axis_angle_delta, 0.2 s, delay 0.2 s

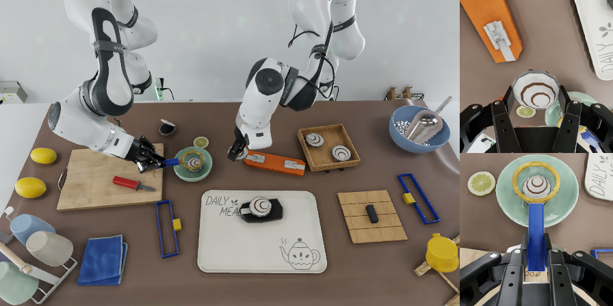R 501 -244 91, -12 60 -79, 98 20 0, 20. L 474 6 102, -12 -19 -97, 85 -52 -1, 64. Camera 1044 -44 891, -58 3 -81, 3 100 1

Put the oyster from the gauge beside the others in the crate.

right position: 0.0 0.0 0.0; rotation: 0.97 -0.08 -0.21 0.1; gripper: 0.0
left position: -1.2 7.1 -0.1; rotation: 0.56 -0.28 -0.78 1.8; gripper: 2.3
